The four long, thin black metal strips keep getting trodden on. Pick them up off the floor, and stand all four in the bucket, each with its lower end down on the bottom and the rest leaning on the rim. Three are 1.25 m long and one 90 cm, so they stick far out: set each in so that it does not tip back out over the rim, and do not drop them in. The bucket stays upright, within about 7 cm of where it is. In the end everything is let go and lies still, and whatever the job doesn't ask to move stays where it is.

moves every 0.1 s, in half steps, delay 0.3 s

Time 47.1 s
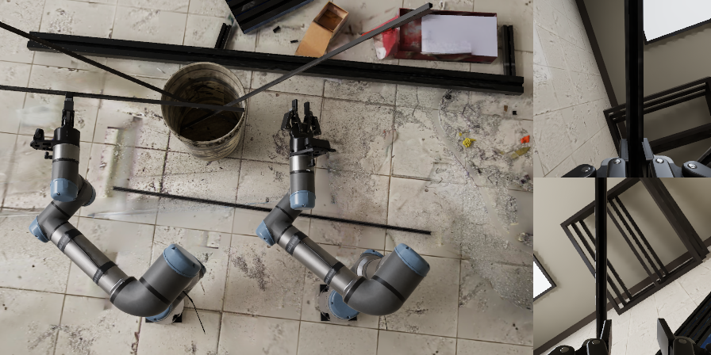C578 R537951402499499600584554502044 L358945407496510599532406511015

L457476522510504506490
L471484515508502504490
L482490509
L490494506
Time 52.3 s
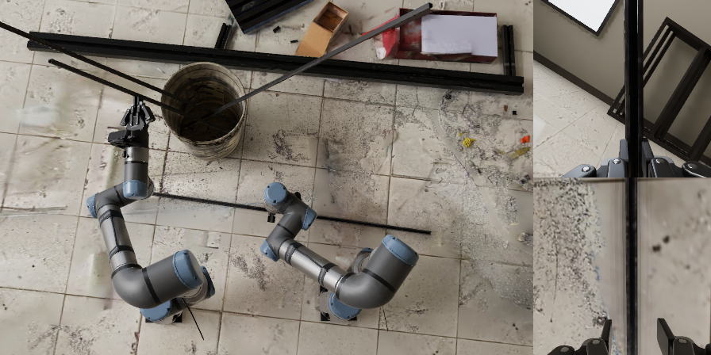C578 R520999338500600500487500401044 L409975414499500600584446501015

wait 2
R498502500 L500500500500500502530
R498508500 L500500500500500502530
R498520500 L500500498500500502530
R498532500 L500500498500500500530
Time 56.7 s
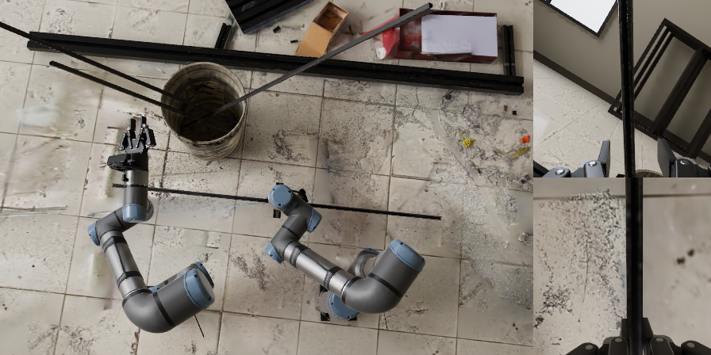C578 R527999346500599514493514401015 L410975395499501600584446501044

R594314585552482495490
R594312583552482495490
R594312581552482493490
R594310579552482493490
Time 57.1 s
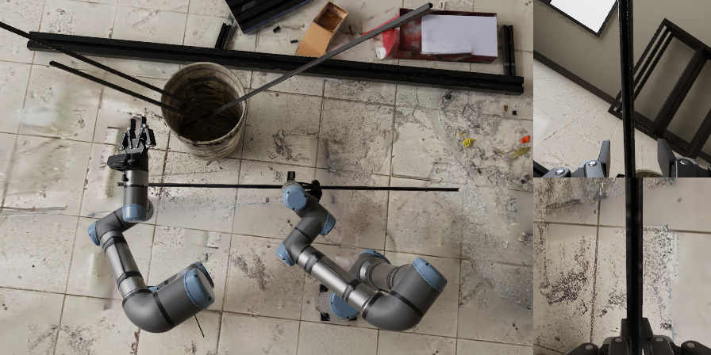C578 R538999357499594535501535406015 L410975395499501600584446501044

R594308577555484491490
R592308575555484491490
R593306573555484491490
R591304568555484491490
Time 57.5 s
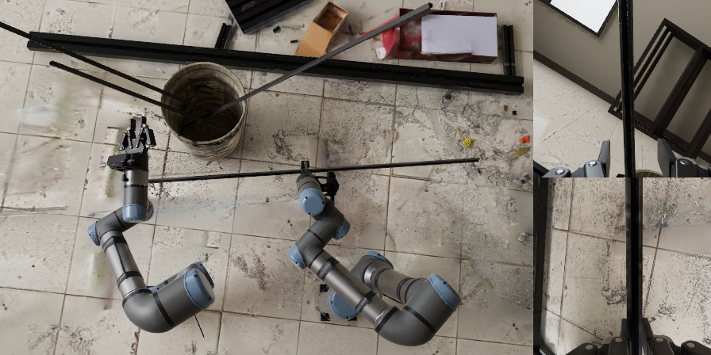C578 R549999366498584555510554417015 L410975395499501600584446501044

R591302564555486489490
R589300562555486489490
R587298560557488487490
R587298558557488487490
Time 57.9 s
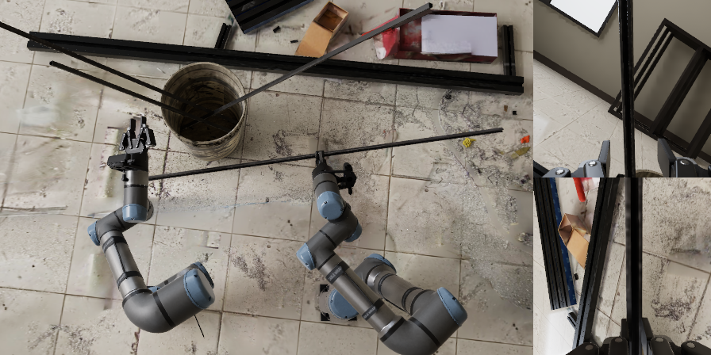C578 R560999375497569572517571432015 L410975395499501600584446501044

R583296560557490487490
R581298562559492487490
R573300572559494487490
R568302579559498487490
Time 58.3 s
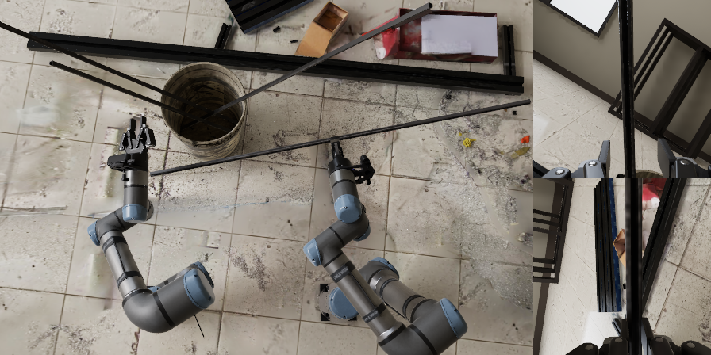C578 R570977383495551586524584451015 L410975395499501600584446501044

R560314587557500487490
R554328593555502487490
R544354590549502486490
R536376588543502484490
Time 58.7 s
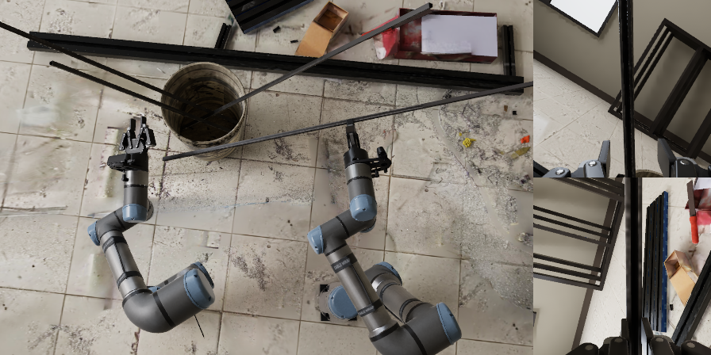C578 R579953391495529596530592474015 L410975395499501600584446501044

R528404575535502486490
R523426565529502485490
R516448549521502489490
R512464537514502491490
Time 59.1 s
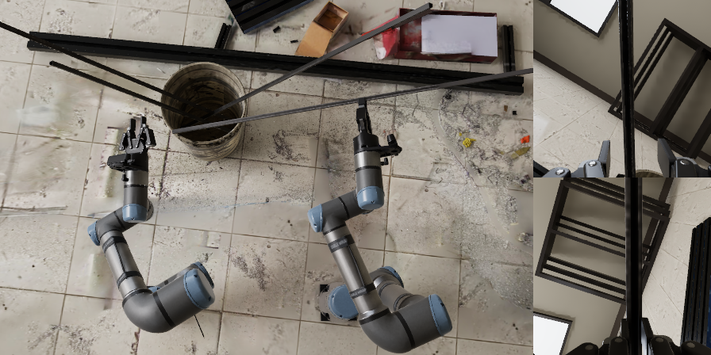C578 R584936402497510599535593492015 L410975395499501600584446501044

R507478526510502494490
R503486518506502496490
R501494512
R502496508
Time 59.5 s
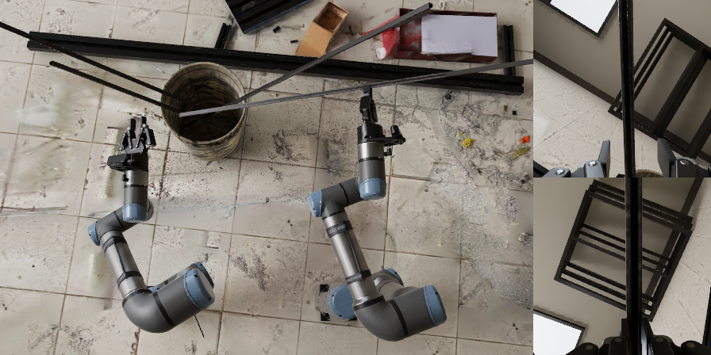C578 R586929408498502600539592499015 L410975395499501600584446501044

R502500504
hold
hold
hold
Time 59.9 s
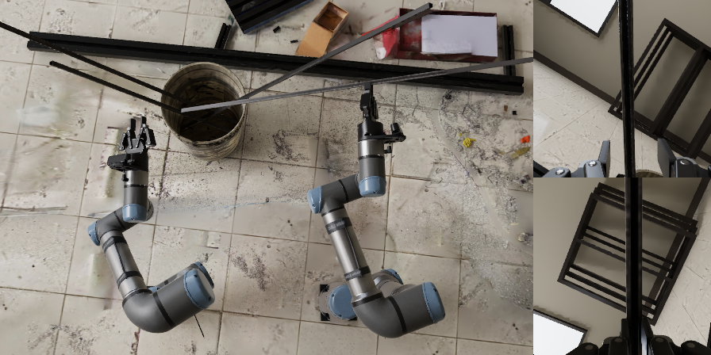C578 R586928409499500600540592500015 L410975395499501600584446501044

R492496502500500496490
R486490501500500492490
R466476500501500484490
R446464497499500478490
R416452498500500468490
R392444497500500460490
R370446494500500454490
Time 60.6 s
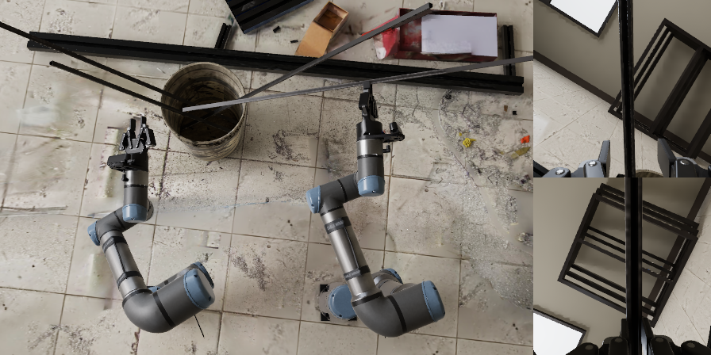C578 R584927409499500600544590501015 L410975395499501600584446501044

R354454495500500452490
R344474494500500452490
R338490494500500454490
R338514494500500458490
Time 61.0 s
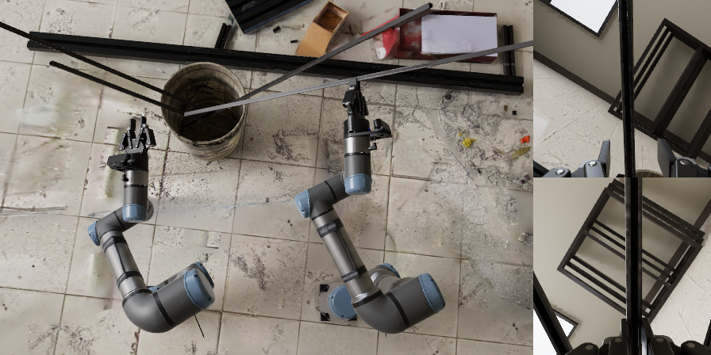C578 R571920409499500600558581501015 L410975395499501600584446501044

R340534494500500460490
R348556495500500464490
R354574495502498468490
R366594495501498472490
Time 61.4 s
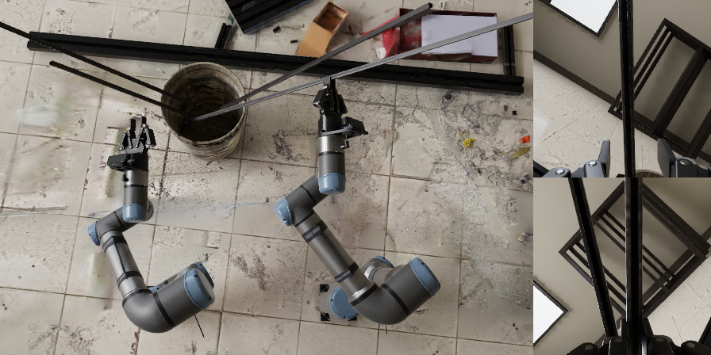C578 R551920408499500600573569501015 L410975395499501600584446501044

R374610496501498476490
R386622496499500480490
R394632497499500482490
R410628496499500486490
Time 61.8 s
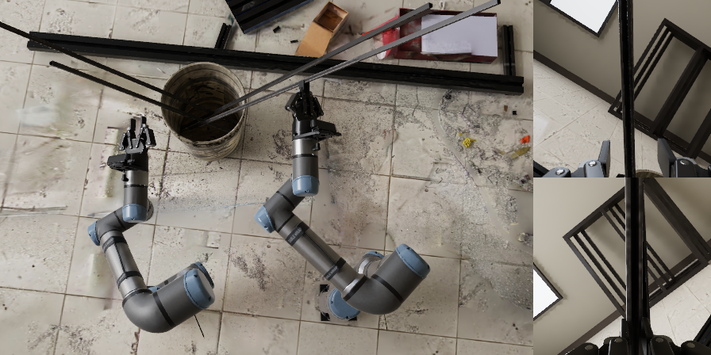C578 R534929408499499600581559501015 L410975395499501600584446501044

R422624496500500490490
R440604497500500494490
R452588498
R466566498
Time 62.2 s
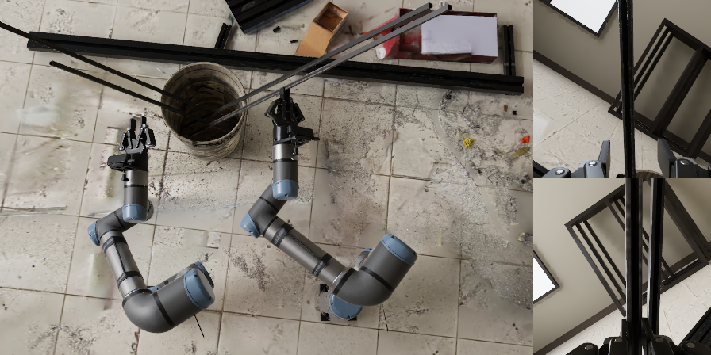C578 R522944408499500600585553501015 L410975395499501600584446501044

R476548499
R484532499
R488522499
R492514498
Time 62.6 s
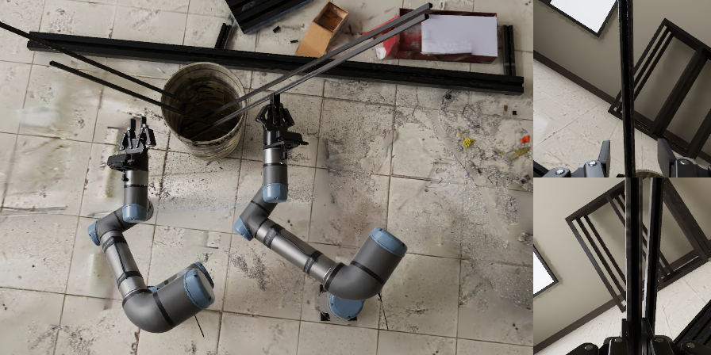C578 R517954408499499600585552501015 L410975395499501600584446501044

R496508498
R496506498
R498504500
hold
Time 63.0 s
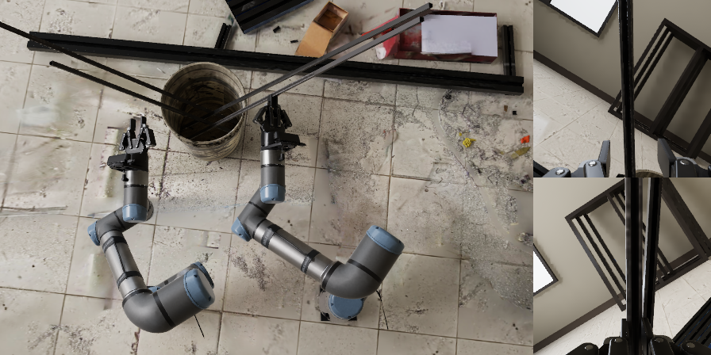C578 R516956408499499600585552501015 L410975395499501600584446501044

hold
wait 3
R500500498500500498529
R500498498500500498529
R500498498500500498529
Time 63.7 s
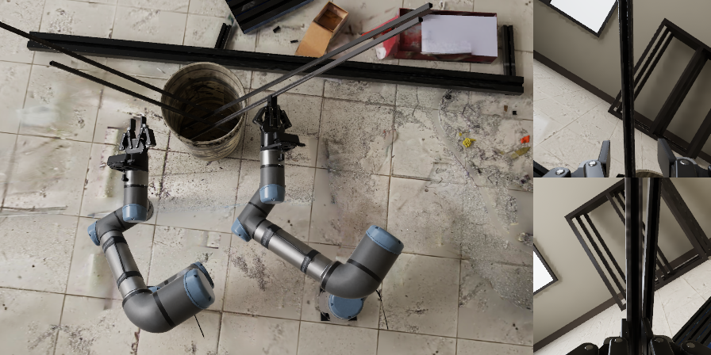C578 R516957408499499600586552501015 L410975395499501600584446501044

R500498498500500500529
R500498490500500500523
R501498482500500500508
R502498462
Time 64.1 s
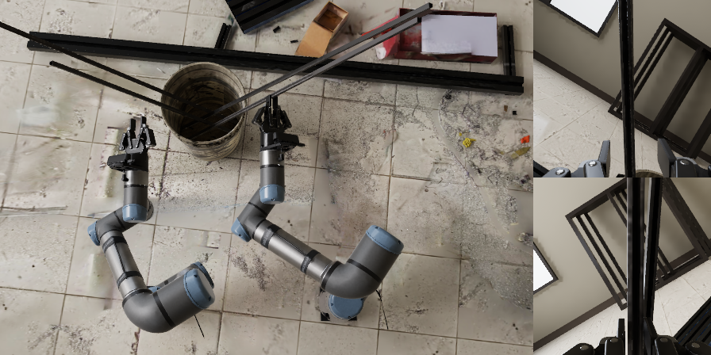C578 R515957408499500600586551501036 L410975395499501600584446501044

R503500442
R504500424
R504500412
R504498416
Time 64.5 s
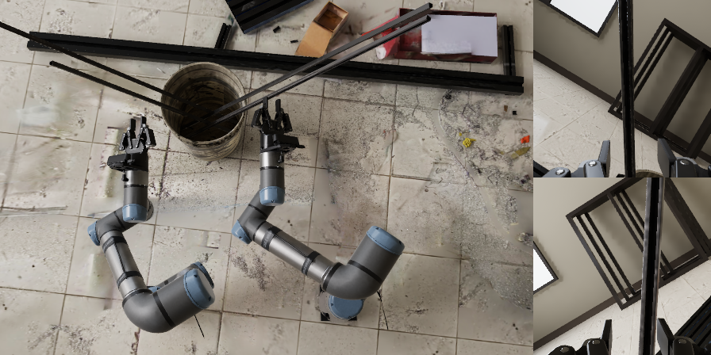C578 R515957405499500600586551501043 L410975395499501600584446501044

R504498424
R503498442
R502500456
R501500472
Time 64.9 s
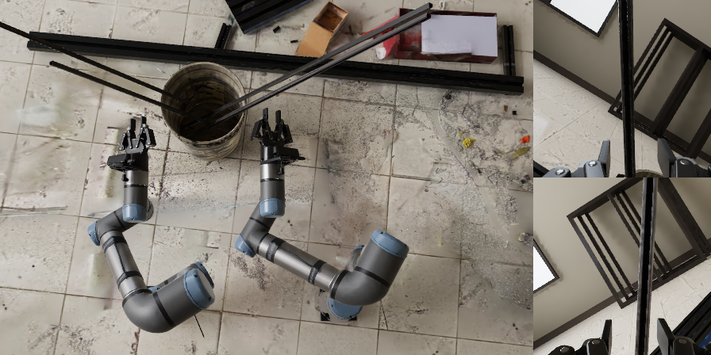C578 R515957395499500600586551501044 L410975395499501600584446501044

R501500482
R500500490
R502500494
hold
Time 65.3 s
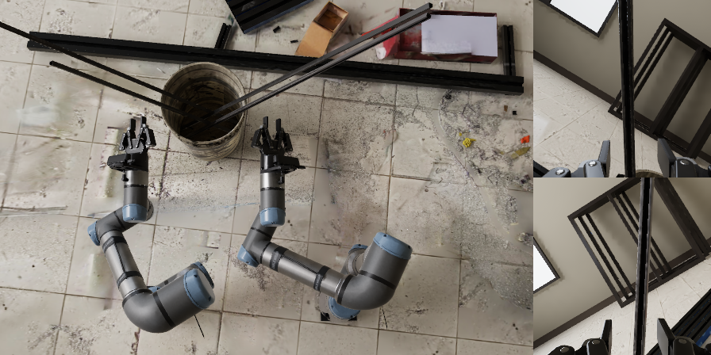C578 R516957390499500600586551501044 L410975395499501600584446501044

hold
hold
hold
hold
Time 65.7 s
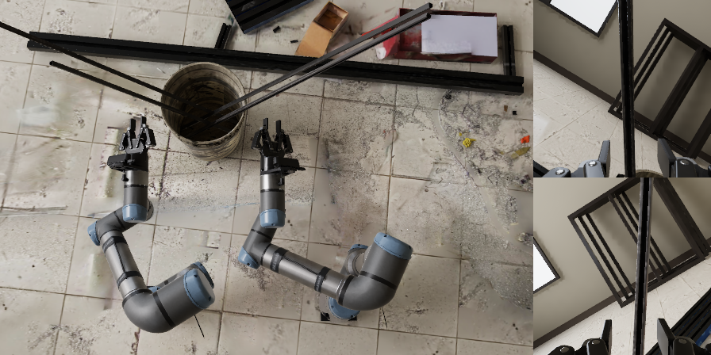C578 R516957389499500600586551501044 L410975395499501600584446501044

hold
hold
hold
hold
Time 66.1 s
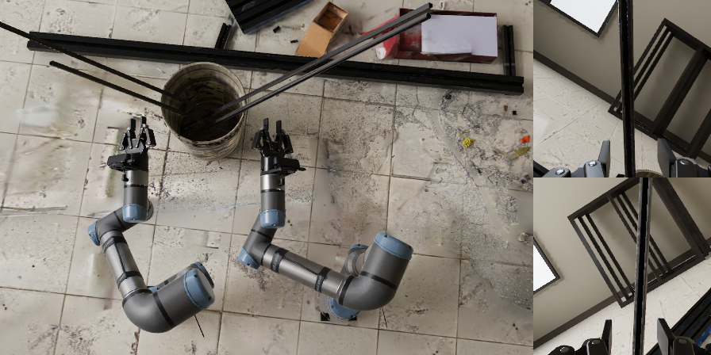C578 R516957389499499600586551501044 L410975395499501600584446501044

hold
hold
hold
hold
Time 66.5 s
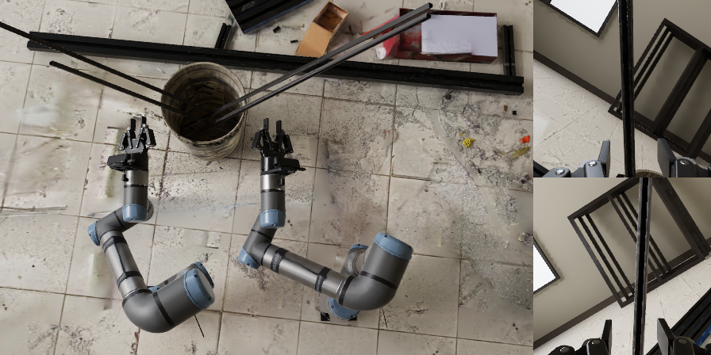C578 R516957389499499600586551501044 L410975395499501600584446501044

hold
hold
hold
hold
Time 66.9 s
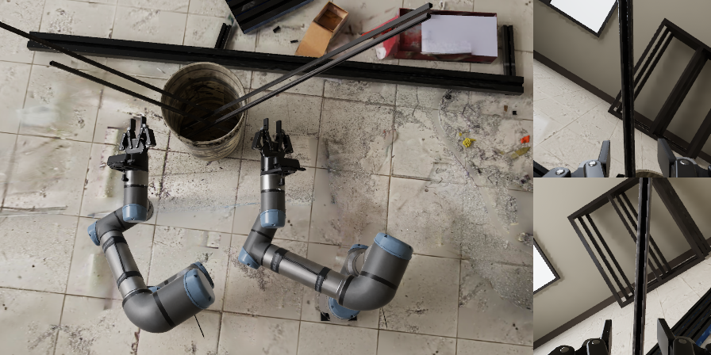C578 R516957389499499600586551501044 L410975395499501600584446501044

done
